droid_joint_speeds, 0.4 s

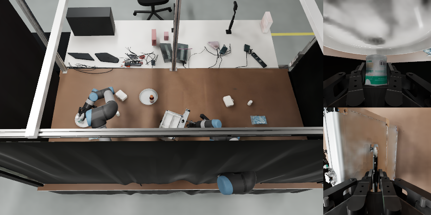R joints -173 -126 148 -135 -52 36, 247 -82 233, 24 65 -72, -25 -68 -69, 10. L joints -158 -46 82 -76 -42 32, 388 899 65, -76 50 -42, -55 -83 1, 38. Camera -493 146 2055, 45 0 -89, 1 -100 0

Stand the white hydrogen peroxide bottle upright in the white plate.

[0.00, 0.00, 0.00, 0.00, 0.00, 0.00, 1.00, 0.00, 0.08, 0.02, -0.10, 0.00, 0.00, 0.80]
